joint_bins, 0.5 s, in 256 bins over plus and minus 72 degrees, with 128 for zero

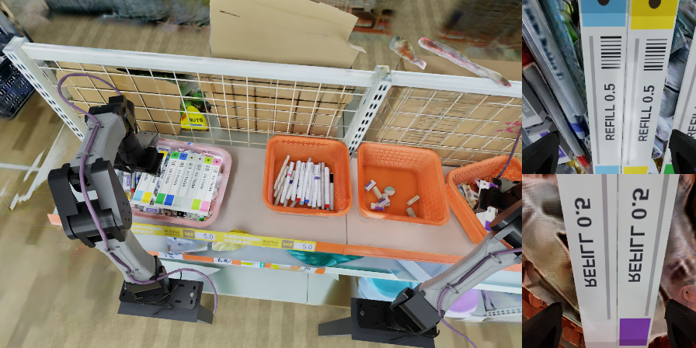R joints -44 134 108 -66 0 -26, 316 -619 32, -3 2 -100, -32 -95 -1, 67. L joints 18 102 80 -68 0 21, 306 408 116, -2 -1 -100, -6 -100 1, 74. Camera -85 47 909, 47 3 -88, 10 -99 2

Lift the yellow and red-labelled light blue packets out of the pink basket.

127 120 144 111 125 127 193 128 129 125 132 128 128 211
